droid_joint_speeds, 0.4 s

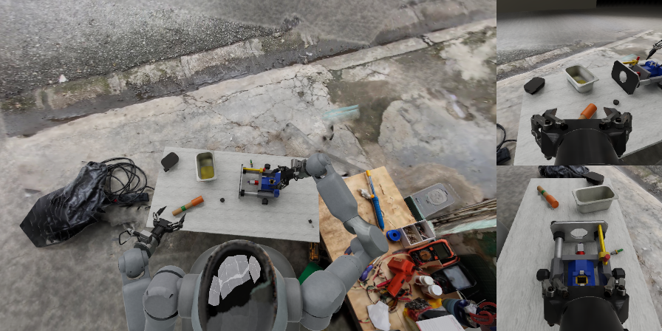R joints -8 46 -24 83 10 -25 -74, 507 -102 337, 0 59 -80, 100 -1 -1, 76. L joints 109 -82 -76 -137 -13 34 47, 303 331 396, 80 -22 -56, -27 -96 0, 97. Camera 61 -6 1553, 39 2 -92, 8 -100 1

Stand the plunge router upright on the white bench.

[-0.02, 0.03, -0.02, -0.02, -0.01, 0.01, 0.05, 0.23, 0.00, 0.00, 0.00, 0.00, 0.00, 0.00, 0.00, 0.00]
